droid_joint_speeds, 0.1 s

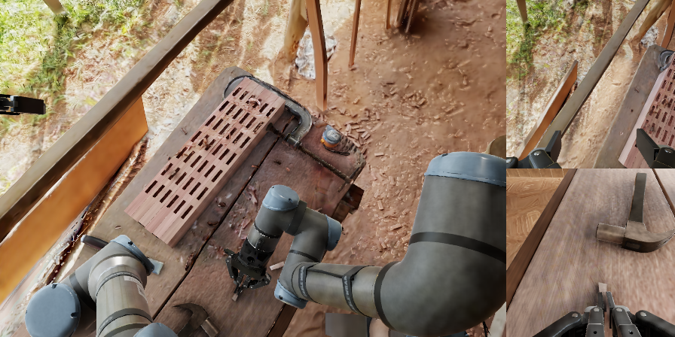R joints -19 -113 -135 -16 135 -83, 84 24 17, -65 29 -70, 41 91 0, 7. L joints -44 -54 -111 -86 71 41, 371 467 413, 45 -1 -89, 2 -100 2, 88. Camera 41 0 1004, 37 1 -93, 7 -100 2

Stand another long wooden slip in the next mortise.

[0.11, 0.51, 0.14, -0.59, -0.37, -0.26, 1.00, 0.00, 0.00, 0.00, 0.00, 0.00, 0.00, 0.00]
